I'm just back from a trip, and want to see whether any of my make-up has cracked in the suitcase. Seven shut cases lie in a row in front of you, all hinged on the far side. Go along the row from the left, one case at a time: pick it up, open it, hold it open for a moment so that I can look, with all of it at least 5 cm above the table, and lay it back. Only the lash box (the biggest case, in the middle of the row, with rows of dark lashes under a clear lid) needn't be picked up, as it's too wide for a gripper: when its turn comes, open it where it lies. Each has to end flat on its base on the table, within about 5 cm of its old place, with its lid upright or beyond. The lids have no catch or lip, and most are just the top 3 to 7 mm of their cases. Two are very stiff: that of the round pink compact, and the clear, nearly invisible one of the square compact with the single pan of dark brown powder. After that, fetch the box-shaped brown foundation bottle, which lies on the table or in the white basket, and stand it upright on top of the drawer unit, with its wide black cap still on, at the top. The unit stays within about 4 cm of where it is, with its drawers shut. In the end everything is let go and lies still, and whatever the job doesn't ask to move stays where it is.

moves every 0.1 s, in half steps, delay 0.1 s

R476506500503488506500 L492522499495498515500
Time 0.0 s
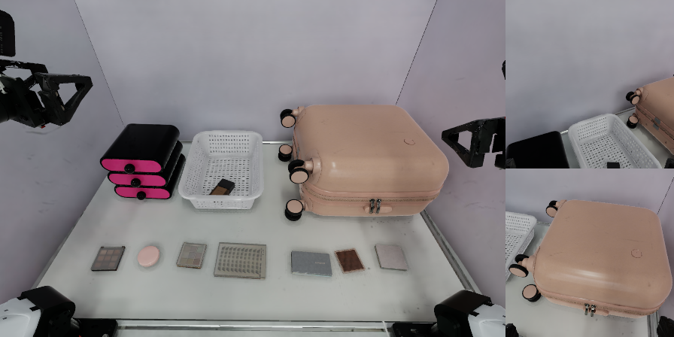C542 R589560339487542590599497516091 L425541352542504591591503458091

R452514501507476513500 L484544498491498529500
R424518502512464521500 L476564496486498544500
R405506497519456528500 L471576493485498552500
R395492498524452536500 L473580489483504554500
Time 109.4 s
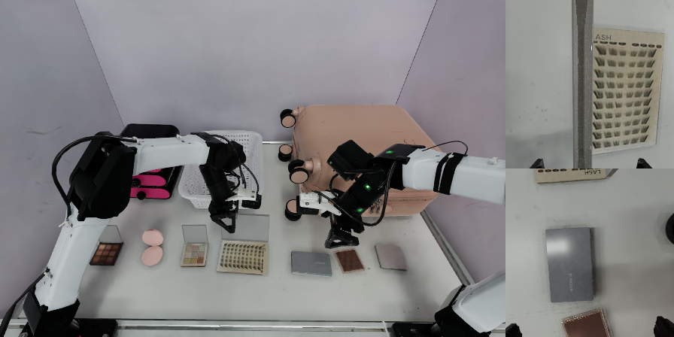C542 R545638344466594507515498599087 L486653362529591470493471405056

L512384515514492482508
L507390507516484474505
L504394496519476464509
L512378497525470451506
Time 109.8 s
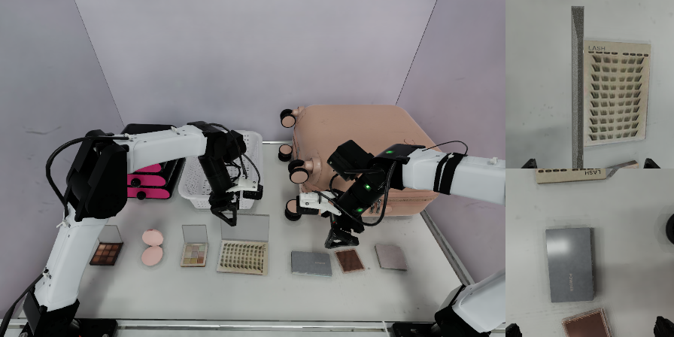C542 R545638344466594507515498599087 L487646362532590472494472404065

L527364505532468439509
L539362510533468432505
L543370510531470429508
L545376506529472429505
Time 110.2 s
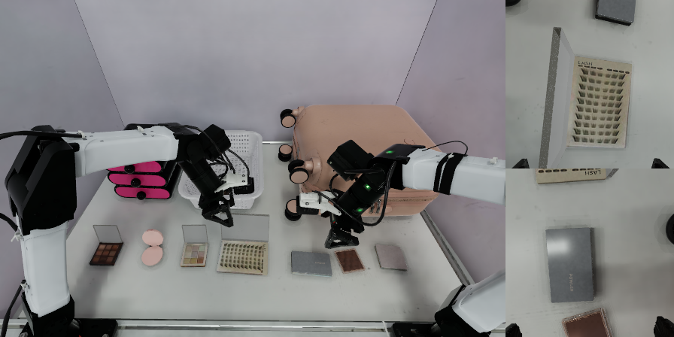C542 R545638344466594507515498599087 L486636357550585483502479402075

L546376499527476427509
L550368497526480423506
L550360493526484421508
L547354491524488419505
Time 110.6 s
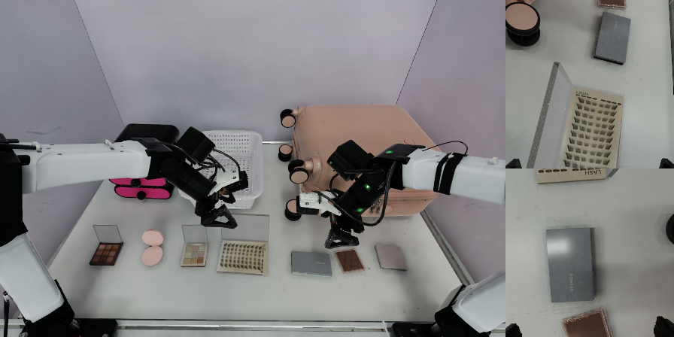C542 R545638344466594507515498599087 L488631354567573493508483402084

L547352489524492417506
L547348487522496417500
L549350483522500417500
L548346481520504416500
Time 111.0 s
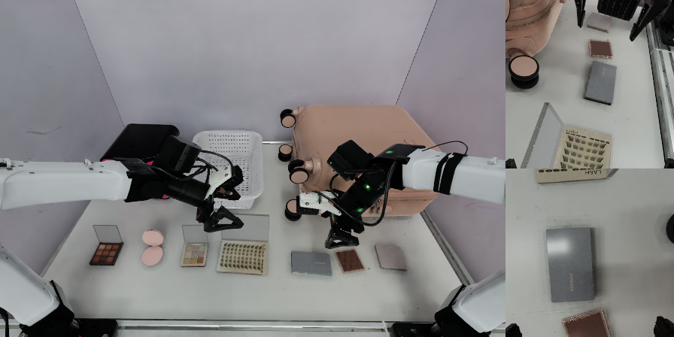C542 R545638344466594507515498599087 L493622349587550499508484402091

R495520494 L550346479520508416500
R495520494 L537358486519508432500
R489538489 L537360486521510432500
R479548492 L539376486518512436500
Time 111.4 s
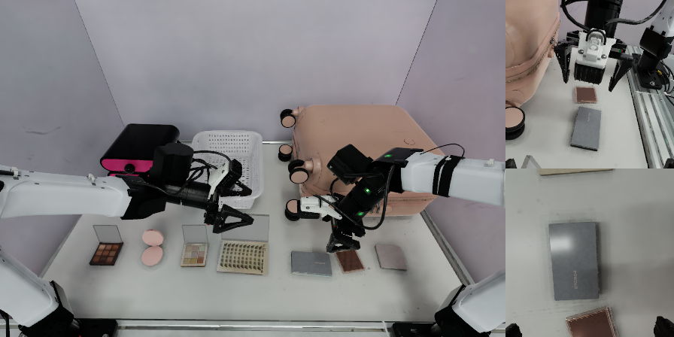C542 R546641342468595505515500599087 L500612346597525497501485401091

R471556489504502504500 L538394482516514438500
R469550491506502503500 L532406481513514444500
R468536503509502505500 L526402481515514446500
R471524511511504507500 L522398482515514446500
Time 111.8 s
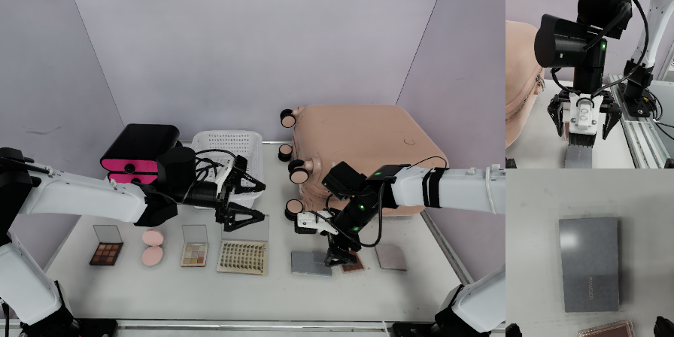C542 R545651338469595501514503599087 L507607343599506490491486401091

R475518513511504505500 L521398484515514448500
R479514510510502503500 L517400486515510452500
R483506510510502503500 L513392491518508456500
R487500511510502503500 L509388493518506456500
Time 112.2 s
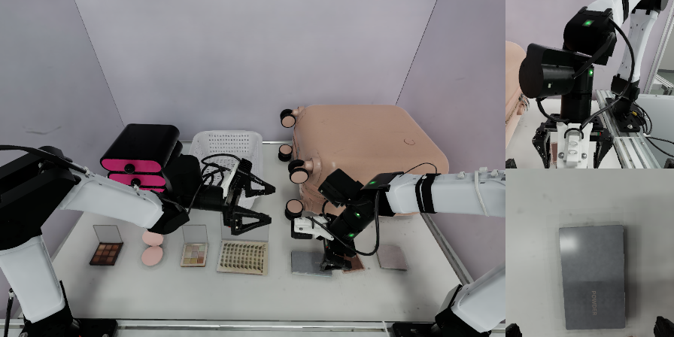C542 R543654337467595502514502599087 L511607341598495482482487403091

R489498513508502501500 L509392493518506458500
R489496513508502501500 L507402493516506462500
R491494513508502501500 L507410493515506464500
R491494513508502501500 L503410494513504467500
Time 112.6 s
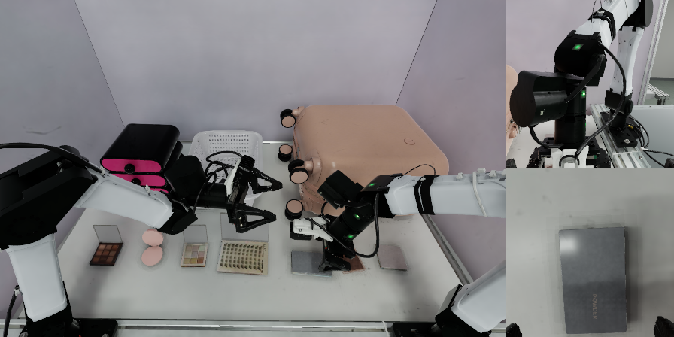C542 R543655337467594503514502599087 L514603340596486477476491403091

R491494511508502501500 L500414498513500469500
R493496509506502499500 L496420498511498473500
R497496506 L494422501512496475500
R499496506 L492424503510496477500
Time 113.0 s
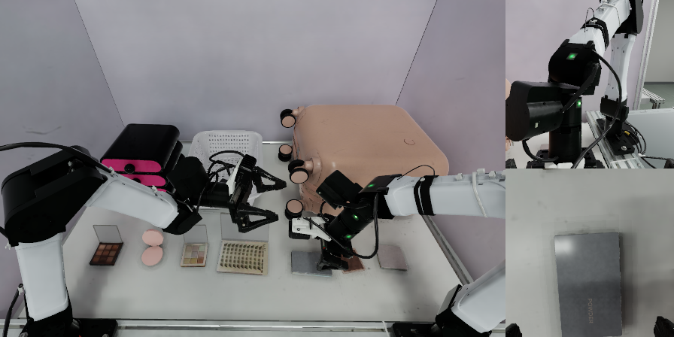C542 R542655338467594506515499599087 L515601339595483474472494404091

R498496504 L494428503510496479500
R498496502 L494428505510496479500
R498496502 L494434505510496481500
R498496502 L492448503506496483500
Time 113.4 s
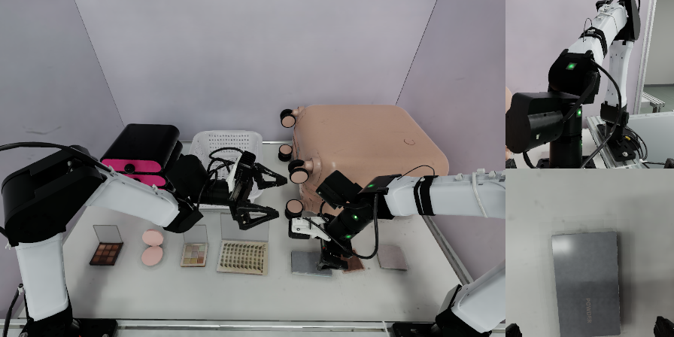C542 R542655338468594506516499599087 L515598339594480473472496404091

R498496502 L492464503503494490500
R498496502 L492474503501496494500
R498496502 L494482503
R498496502 L496490500
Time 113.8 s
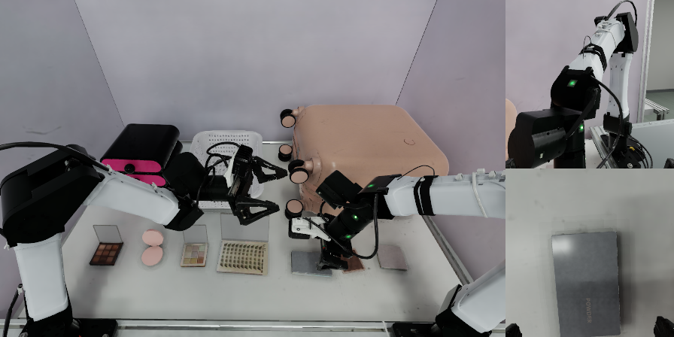C542 R542655338468594506516499599087 L515593339593475474473500404091

R498496502
L500506502
L500506502
L500506502
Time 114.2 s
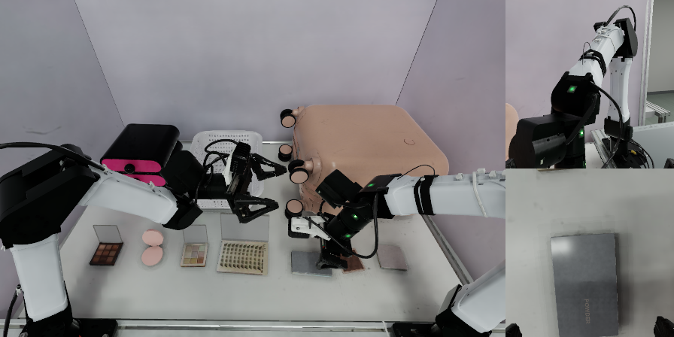C542 R541654339467594507516498599087 L514591339593474474473501404091

L500506502
L500506502
L500506500
L500506500
L500506500
L500506500
R502520498500498500500 L500506500
R506538497500496500500 L500506500
R506558495500494500500 L500504500
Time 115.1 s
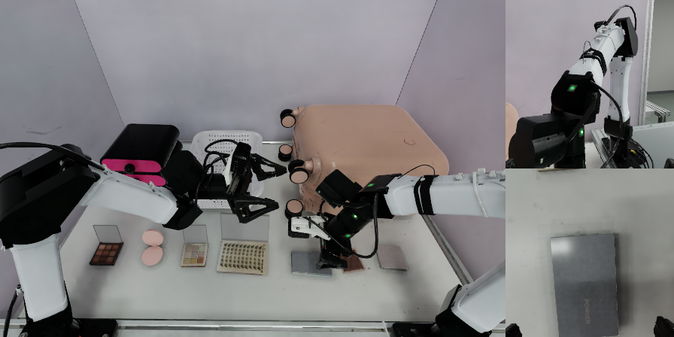C542 R541654339467594507516498599087 L514591339593474474473500404091

R509574491498492500500 L500504498
R511572489498492498500
R505560493498494502500
R502546498500494504500
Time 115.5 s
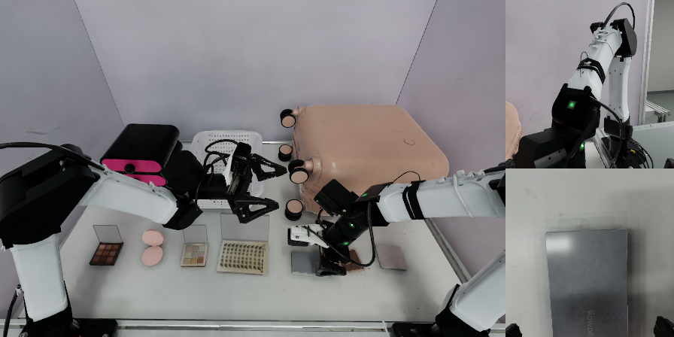C542 R542661338468595505514499599087 L514592339593474474473500404091

R502540496
R503538494
R505532489
R505532489
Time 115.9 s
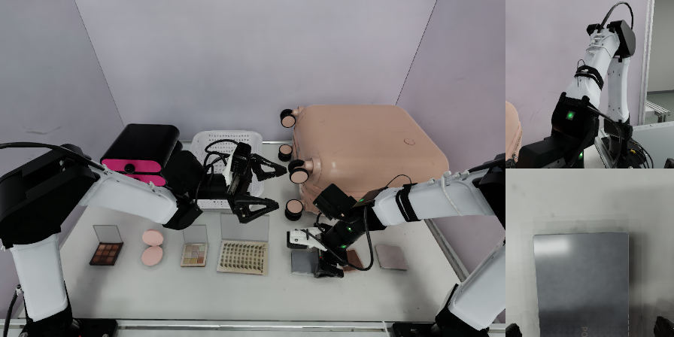C542 R542666339467594506513498599087 L514592339593474474473500404091

R507534487
R507536487
R509532487
R509526487
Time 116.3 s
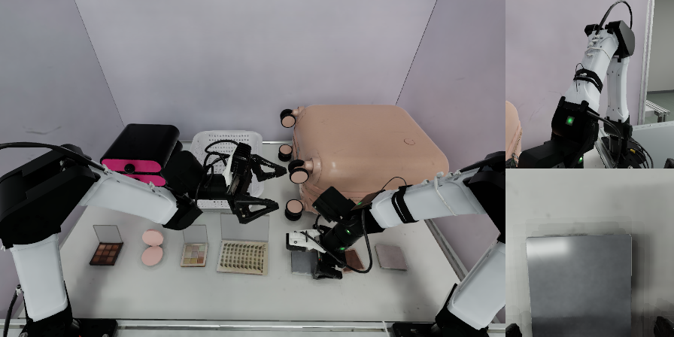C542 R541668339467594507512497599087 L514592339593475474473500404091

R509520487
R509518485
R511520485
R510520483
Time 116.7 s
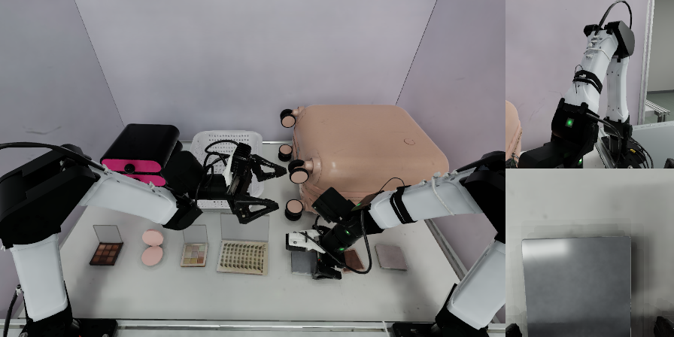C542 R541669339466594507512497599087 L514592339593475474473500404091

R509516485
R507512489
R507510493
R509510493
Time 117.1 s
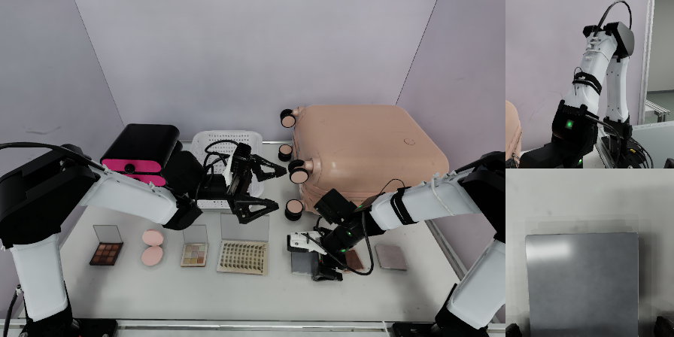C542 R541670339464593506512499599087 L514592339593475474473500404091

R511510493499500494500
R512510495499500494500
R512510495499500494500
R511510493497500492500
